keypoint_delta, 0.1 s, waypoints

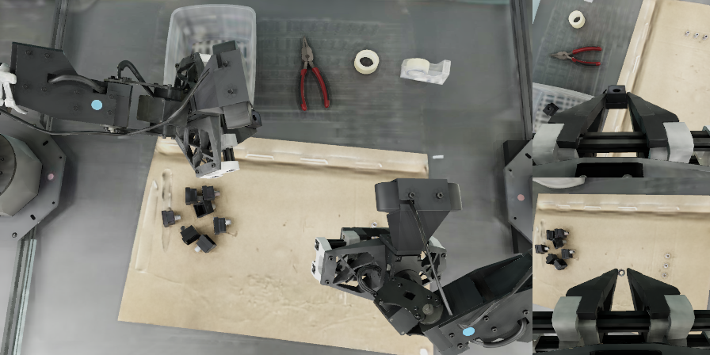R 87 620 75, -26 82 51, 96 28 4, 7. L -52 612 231, 60 77 20, 20 9 -98, 23. Camera 788, -4 97 24, 100 4 0

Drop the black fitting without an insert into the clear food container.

R506602437590511513578495506 L478510608434533496448539451
